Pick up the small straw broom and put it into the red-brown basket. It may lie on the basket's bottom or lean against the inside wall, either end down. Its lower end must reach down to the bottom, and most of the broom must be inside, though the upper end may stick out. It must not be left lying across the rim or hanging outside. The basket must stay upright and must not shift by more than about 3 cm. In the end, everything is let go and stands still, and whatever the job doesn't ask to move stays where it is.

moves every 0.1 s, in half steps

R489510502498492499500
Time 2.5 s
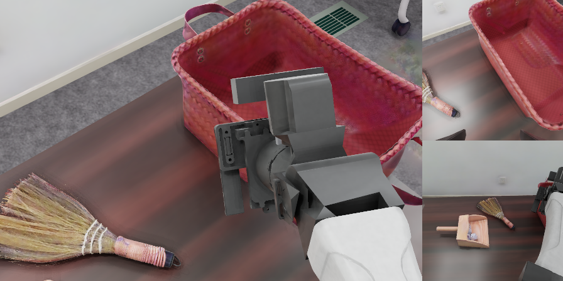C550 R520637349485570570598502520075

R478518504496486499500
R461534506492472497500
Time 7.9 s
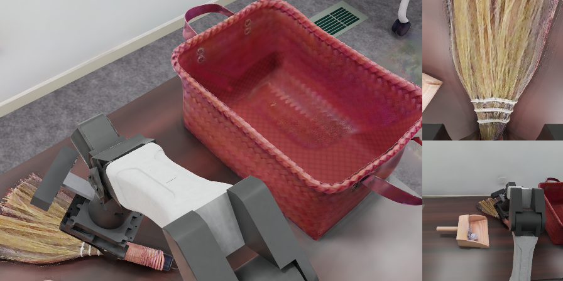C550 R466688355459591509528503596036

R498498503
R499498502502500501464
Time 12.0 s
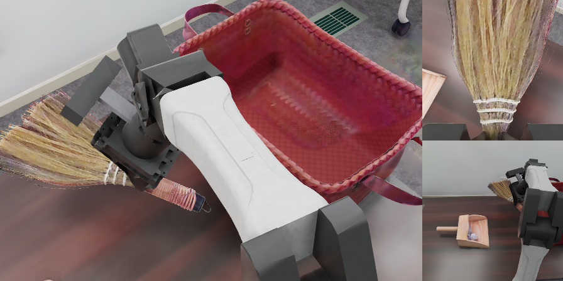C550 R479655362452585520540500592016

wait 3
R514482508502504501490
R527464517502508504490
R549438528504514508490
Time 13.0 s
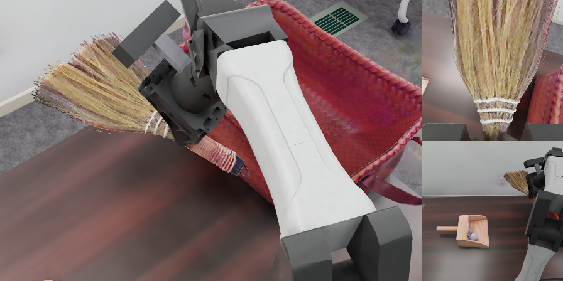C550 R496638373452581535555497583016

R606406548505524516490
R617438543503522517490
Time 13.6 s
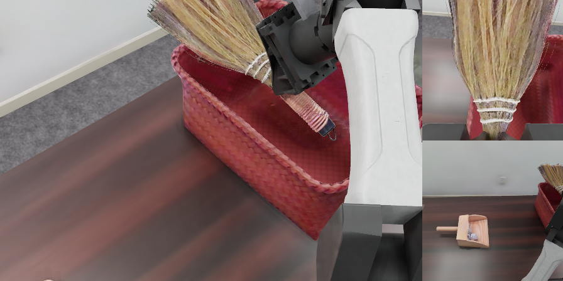C550 R527631386455575548573500569016

R588574556506502512490
R571600566508494506490
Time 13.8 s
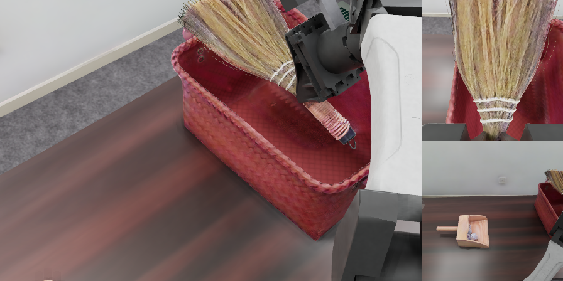C550 R538640389455575548576504565016

R559614568506490502490
R544624562502484494490
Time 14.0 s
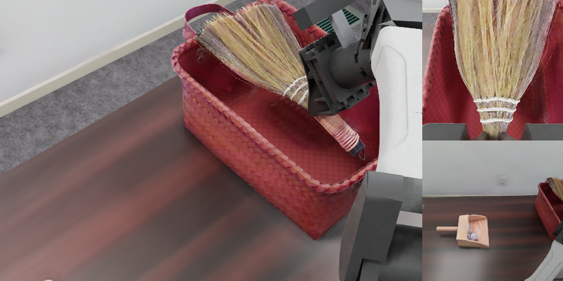C550 R544651392454577545575506566016

R533628556501482488490
R521618545497480483490
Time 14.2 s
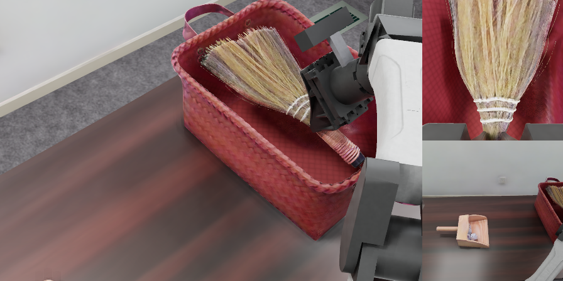C550 R546664395454580539572509568016

R516604539498480479490
R515578533499482477490
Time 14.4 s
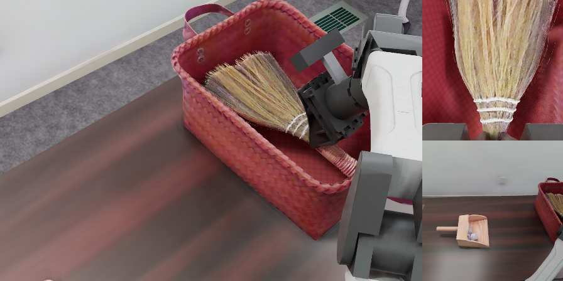C550 R547673395454582534570510570016

R512556531500484476490
R503530527504486478490
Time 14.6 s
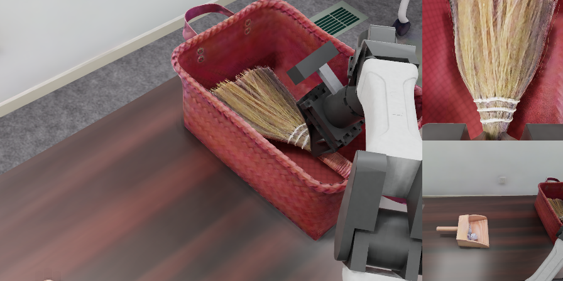C550 R549682397458585531568508573016

R496520519501486481490
R493514510499490484490
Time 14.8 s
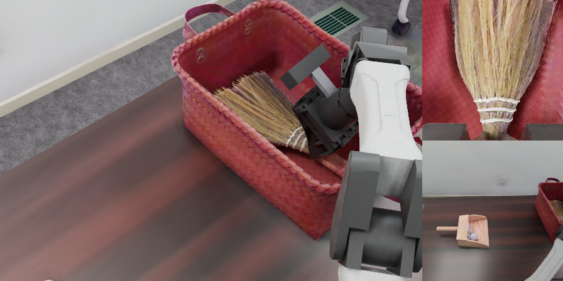C550 R549684398460587529566505575016

R496512509499492487490
R496504505499494492490
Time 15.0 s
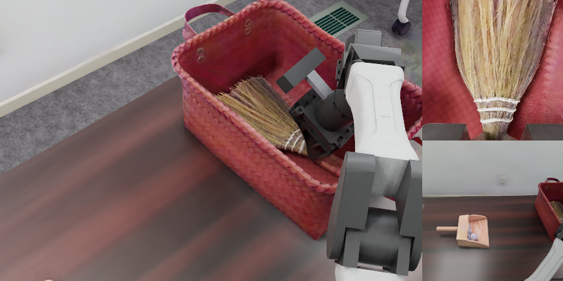C550 R549686399462588528565504576016

R496496505500496493490
R495490504501496496490
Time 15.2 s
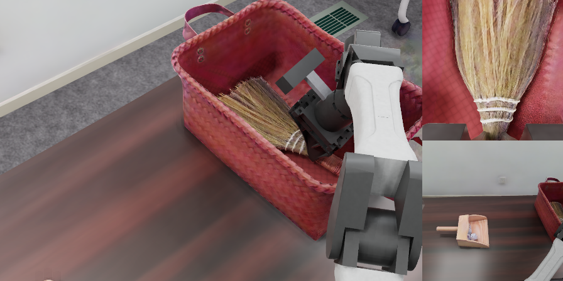C550 R549687399462588528565504576016

R494490501
R494490501
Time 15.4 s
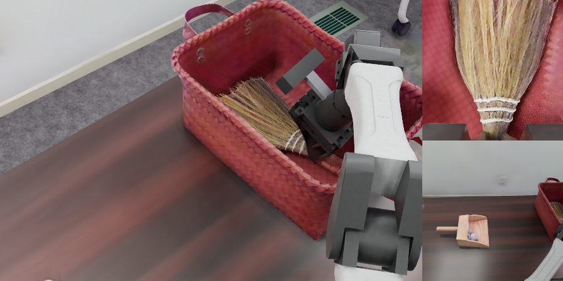C550 R549687399462588528565504576016

R494490501
R494492501
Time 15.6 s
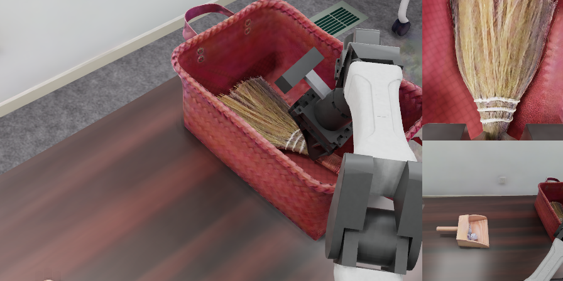C550 R549686399463589527564503576016

R494494501
R496498502
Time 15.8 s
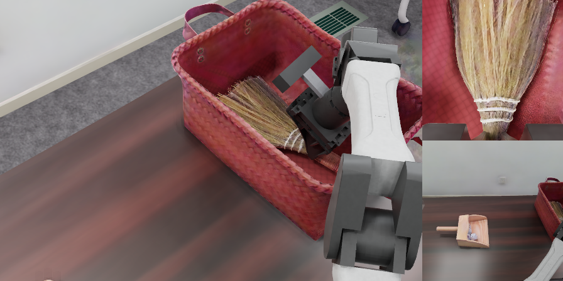C550 R548685399463589527564503577016

hold
hold
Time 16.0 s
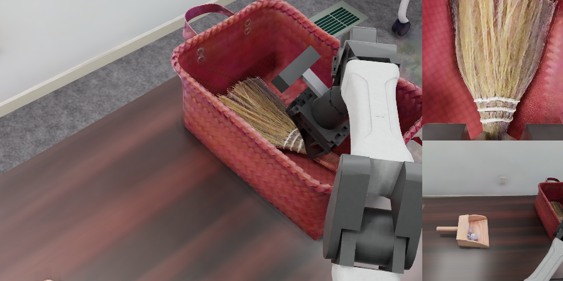C550 R548686399463589527564503577016

hold
R502498501501500498537
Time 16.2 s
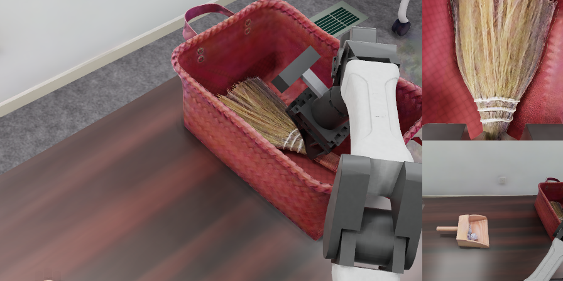C550 R548686399463589527564503577017

R502498501500500500537
R502498501500500500533
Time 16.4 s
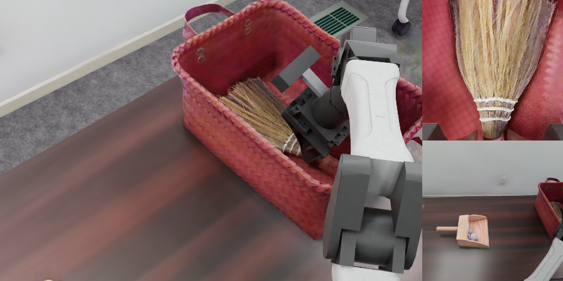C550 R548685399463589527564502577048

R500500500500500500512
R501506496
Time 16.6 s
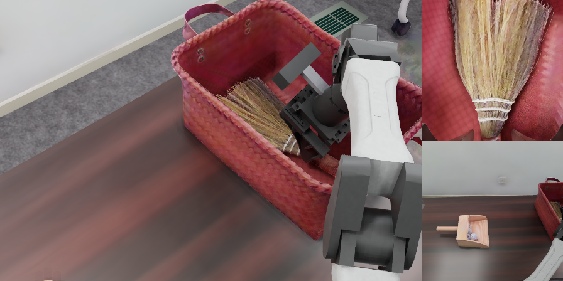C550 R548684400463589528564502577052

R500508493
R500508493
R499508494
R500486493501504506500
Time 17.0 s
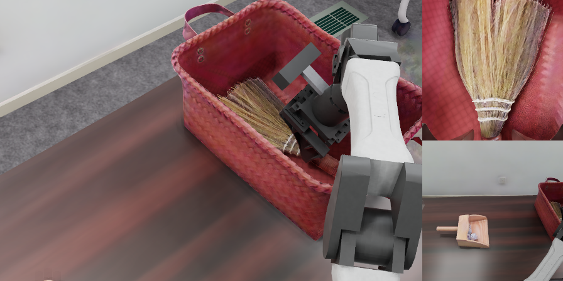C550 R548685400463589528564502577052

R500464493505506511500
R500424493514512518500
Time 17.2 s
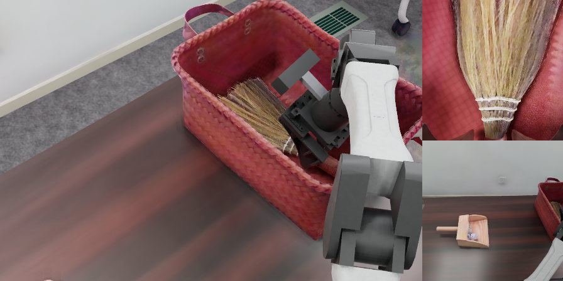C550 R548687398463589525564504577052

R497372500527514524500
R494314505539520528508
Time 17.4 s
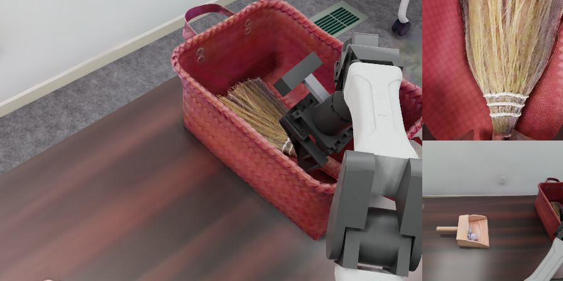C550 R547683394459587525565509575054

R491274513548522530508
R477274508547520527514
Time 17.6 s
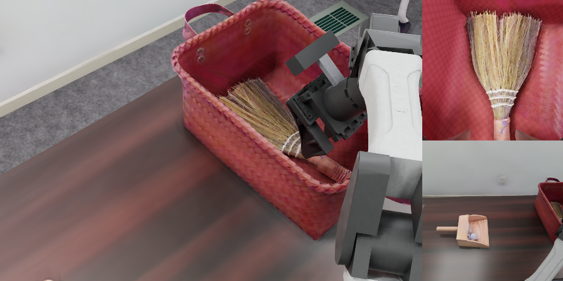C550 R547669394456583535569506572063

R463292500541516522508
R454334489529510518510
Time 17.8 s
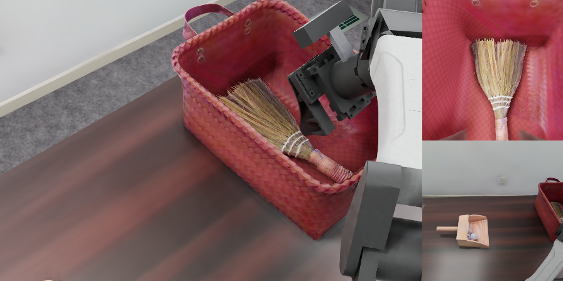C550 R545655394454577544572502570071

R453368483521508515500
R453398480513504512500
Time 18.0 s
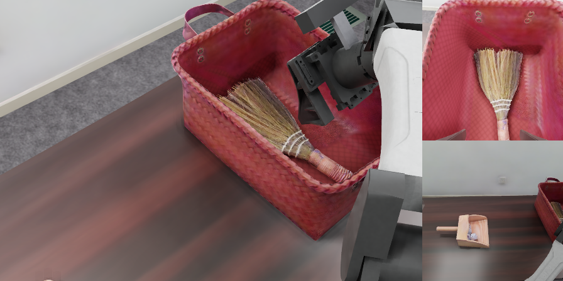C550 R544649393454575547573502568074

R451408479510500510500
R461422482510500507500
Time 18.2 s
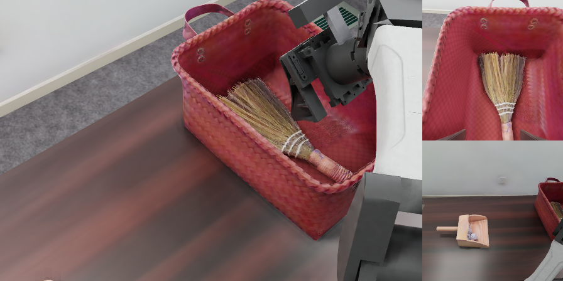C550 R541647393453575547573503568074

R475430484510500507500
R485436489512502507500
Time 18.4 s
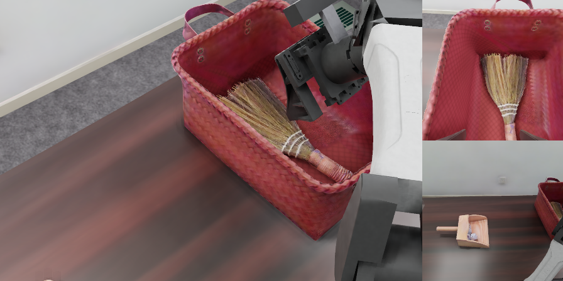C550 R539646392453575546573504568074

R490436490512502507500
R490436490514502505500
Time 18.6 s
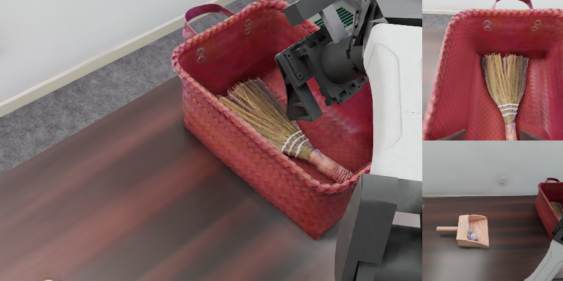C550 R539646392453575547573504568074

R489438492514500505500
R490444493512500504500
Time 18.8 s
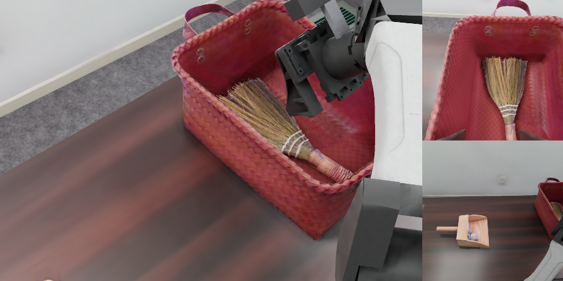C550 R539641391452573549573502568074

R494462495508500503500
R497486500
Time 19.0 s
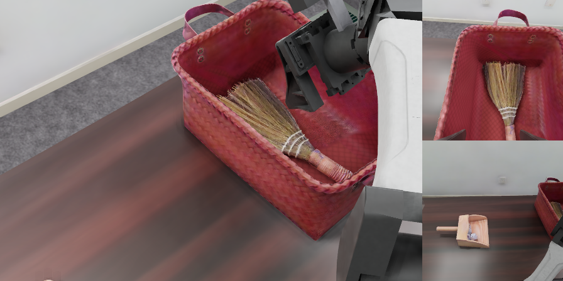C550 R538637391451571551573501568074

R499502504
R500508503
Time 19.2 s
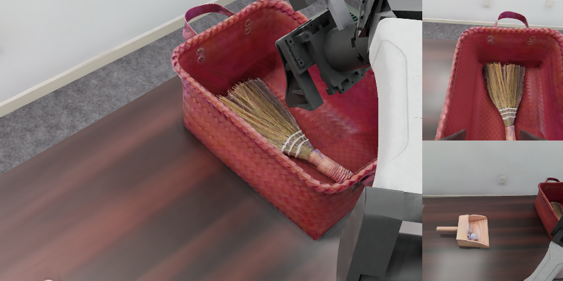C550 R538637391451571551573501568074

R502508504
R500510503
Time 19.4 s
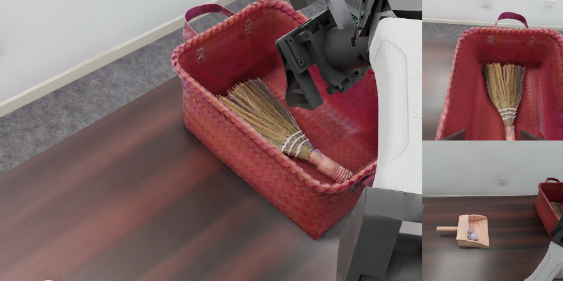C550 R538637391451570552573501568074

R500510503
R502512501
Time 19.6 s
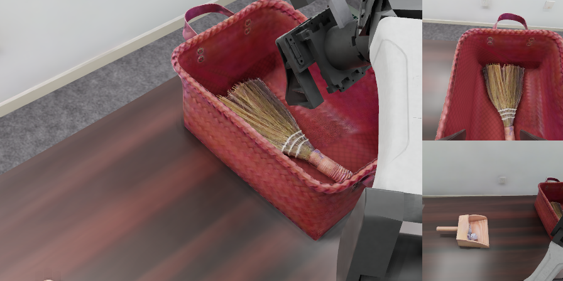C550 R538636391451570552573500568074

R502514501
R502514501
R502512501
R502512501
R502512501
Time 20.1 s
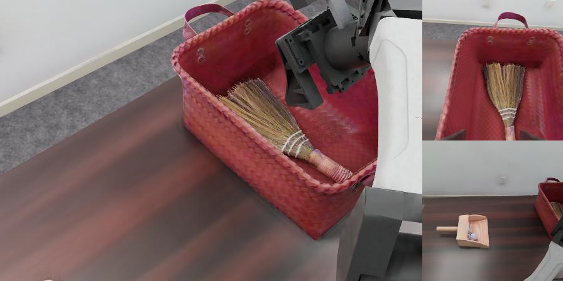C550 R538637391451571551573501568074

R502508501
R502504501
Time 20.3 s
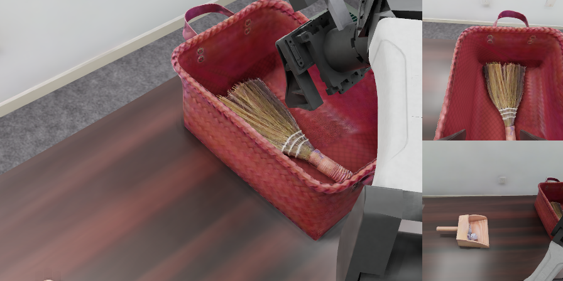C550 R538638391451571551573502568074

hold
hold
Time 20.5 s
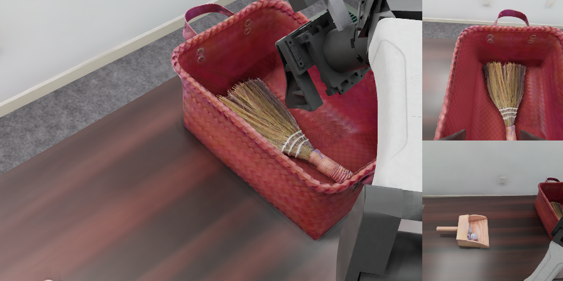C550 R538638391451571551573502568074

hold
hold
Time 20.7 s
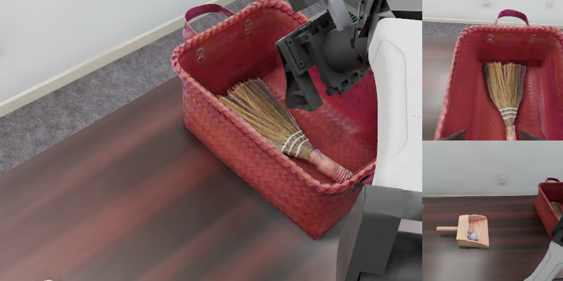C550 R538638391451571551573502568074

hold
hold
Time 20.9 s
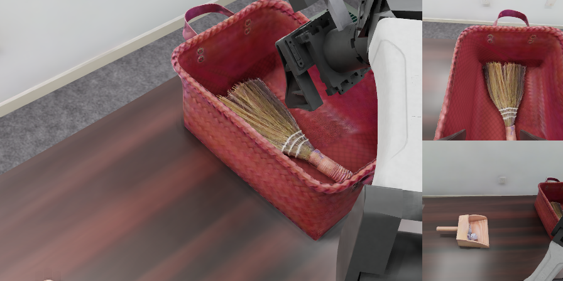C550 R538638391451571551573502568074

hold
hold
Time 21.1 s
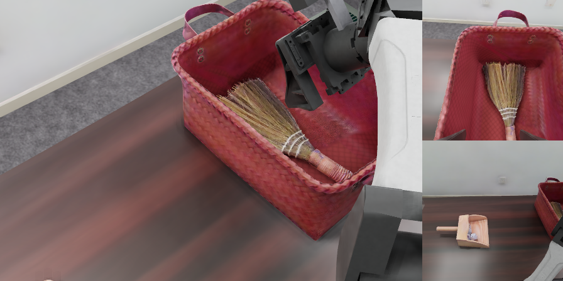C550 R538638391451571551573502568074

hold
hold
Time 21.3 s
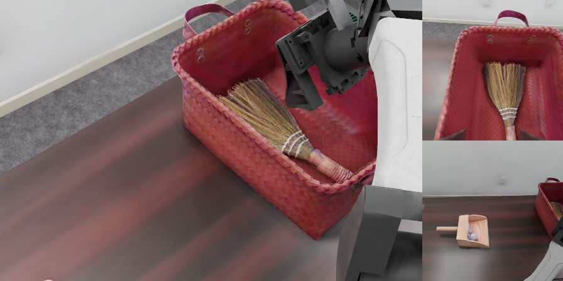C550 R538638391451571551573502568074

hold
hold
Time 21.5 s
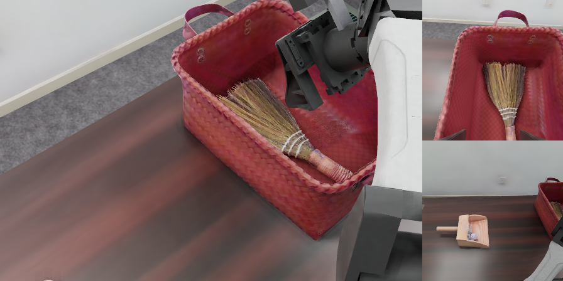C550 R538638391451571551573502568074

done
